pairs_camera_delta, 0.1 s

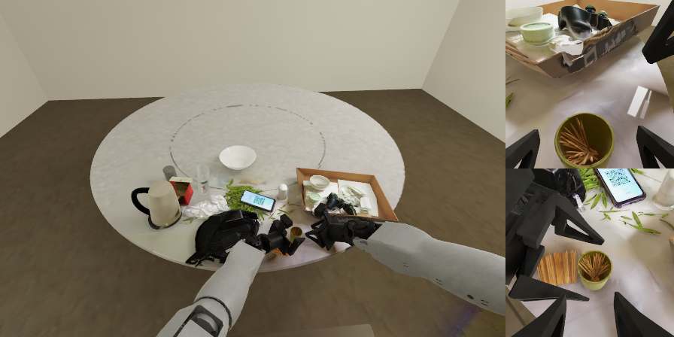R 209 224 894, -60 15 79, 65 -48 59, 39. L 163 246 958, 80 -11 59, 55 53 -64, 79. Base. Camera 859, 0 -77 -64

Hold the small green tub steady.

R: position x=+10 y=-3 z=-4 rotation rx=+0.1 ry=+0.5 rz=+0.0 grip=+1 | L: position x=-27 y=+10 z=-16 rotation rx=-1.0 ry=-0.7 rz=+0.4 grip=+1 | base forward=+0 left=+0 turn_left=-0.1
